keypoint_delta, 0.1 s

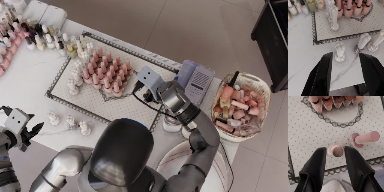R 13 1227 494, -44 84 32, 62 2 79, 24. L -318 1179 387, 50 56 67, 79 2 -61, 35. Camera 1320, 0 93 37, 100 0 0

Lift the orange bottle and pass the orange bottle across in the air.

R499499501496500496500500504 L500500500504500497497500503
